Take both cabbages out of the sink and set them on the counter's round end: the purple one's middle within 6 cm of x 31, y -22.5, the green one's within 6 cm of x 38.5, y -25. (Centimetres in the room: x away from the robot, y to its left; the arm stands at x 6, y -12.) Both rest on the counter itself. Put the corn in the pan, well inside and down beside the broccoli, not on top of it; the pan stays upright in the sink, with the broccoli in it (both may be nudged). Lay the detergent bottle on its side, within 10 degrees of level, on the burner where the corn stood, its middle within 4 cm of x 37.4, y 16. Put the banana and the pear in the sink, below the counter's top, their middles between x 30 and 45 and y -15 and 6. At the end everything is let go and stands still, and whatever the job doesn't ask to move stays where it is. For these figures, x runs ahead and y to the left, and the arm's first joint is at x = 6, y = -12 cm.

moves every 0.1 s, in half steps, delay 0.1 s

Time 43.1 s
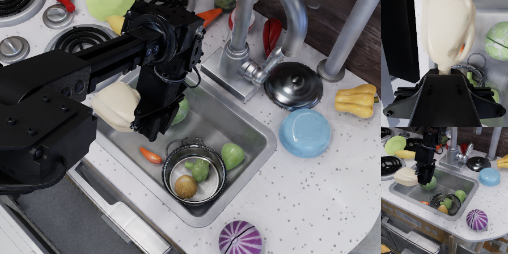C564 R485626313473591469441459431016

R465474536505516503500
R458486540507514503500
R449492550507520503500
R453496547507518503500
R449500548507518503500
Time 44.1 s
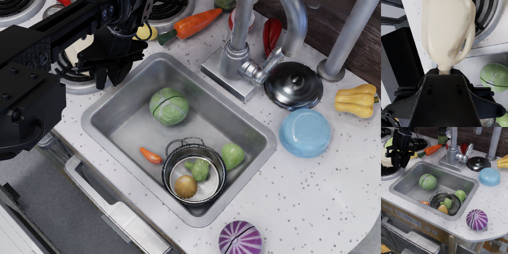C564 R468622331464592485422462450016

R481520518502506502500
R481518516
R485512514502504502500
R488510509
R493510506
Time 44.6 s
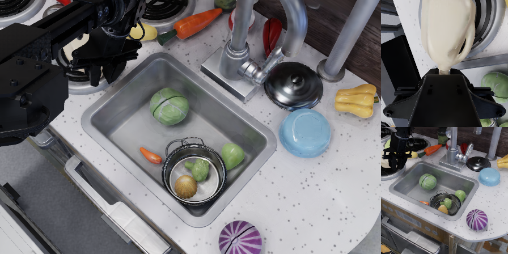C564 R465626334464592487420462453016

R495514503
R497518503
R496516501
R496510499500500502518
R496504501500500502518
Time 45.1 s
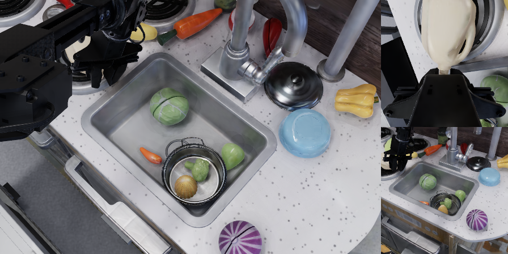C564 R465628335464592488420463454018

R494504501500500502513
R496504501
R496504501
R496504501
hold
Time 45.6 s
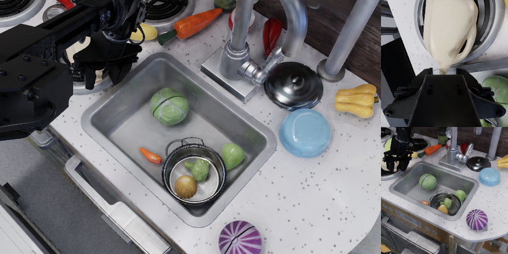C564 R465629335463592488420462454033

hold
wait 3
R508472500500500498517
R515446501500502498517
R518456498503516493510
R520472500504532489500
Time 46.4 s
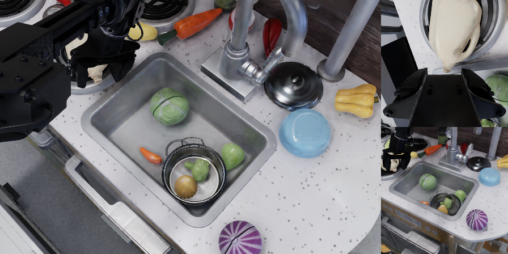C564 R464625335462592487419461456049

R521486493503538487500
R522496487501538485500
R525496484499538486500
R526494486501538487500
R526494486501538487500
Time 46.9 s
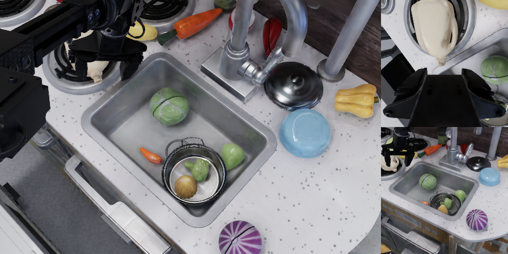C564 R467623334471596500406471483049

R526494486501538485500
R524496487501536485500
R524496487501536485500
R524496487501538487500
R524496487501538487500
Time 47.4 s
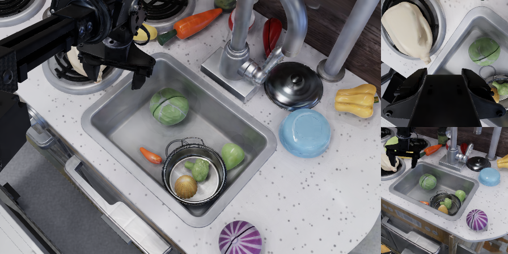C564 R472622332483598508403482516049

R522498487499538486500
R520500487499536486500
R518500490501536487500
R516502490501536487500
R516502490501536485500
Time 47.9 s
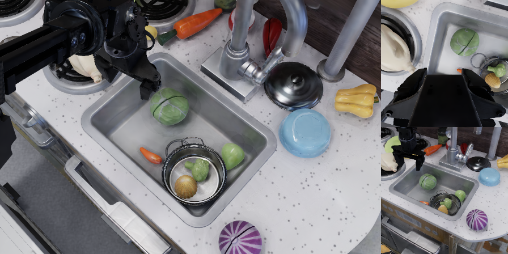C564 R478623329498599511413493549049

R514502491501536485500
R518520488500530490500
R519538486500522492500
R516546488499512494500
R508548490
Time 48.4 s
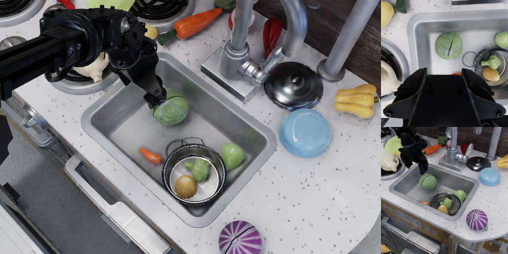C564 R482627328512599513429499570049

R505540493
R505532495
R503526497
R503522495
R503518495
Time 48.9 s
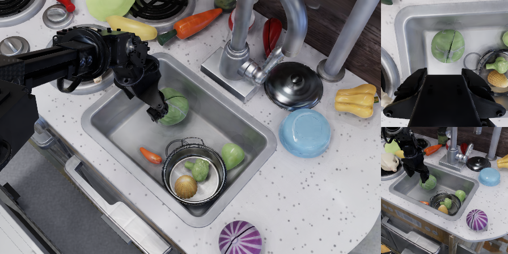C564 R482635328512599512429500571049

R505516495
R505516495
R503518495
R503512495
R503506495
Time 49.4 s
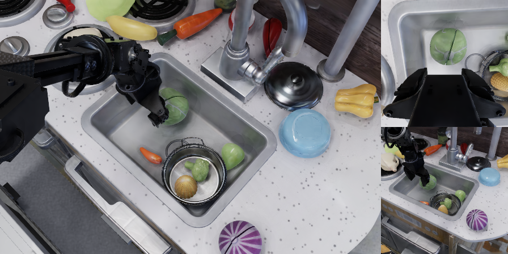C564 R482639328512599512429500570049

R503502497
R503502495
R503500495
R503500495
hold
hold
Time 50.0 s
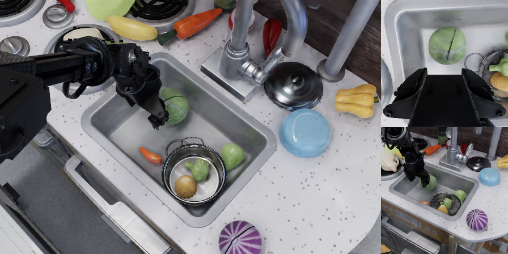C564 R482639327512599511429501570049

hold
R502520502
R505540503
R504552499
R506554499
R512538508
R518526517
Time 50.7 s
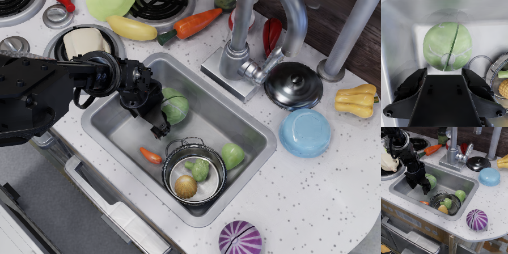C564 R482649327512599510429501570049

R522510524503500497500
R521502522505502497500
R518496515515502484500
R515494513523504474500
R508492510527504474500
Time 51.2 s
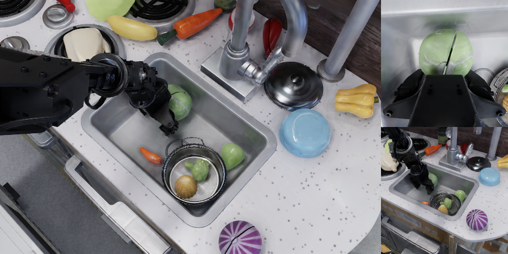C564 R486652330520597515430503571050

R508490510527504474500
R508486510525502474500
R508484510525502472500
R509478512527504472500
R510476510526506470500
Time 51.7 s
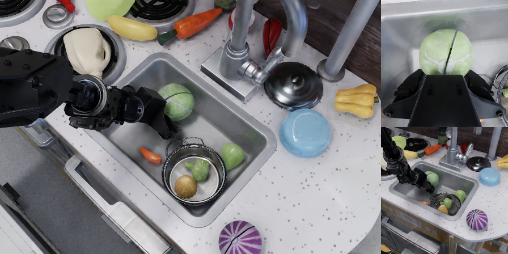C564 R488651331542584535434502575050

R514474507522510471500
R513472505519512473500
R517472502513512483500
R516472500508512488500
R513480501505508493500
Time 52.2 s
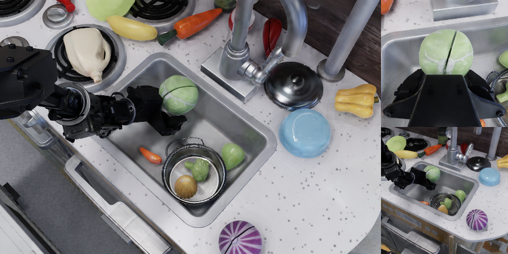C564 R492646332560568542441502581050

R507488503
R503494503
R503492503
R503492505
R505492503
R503494503
R503496503
hold
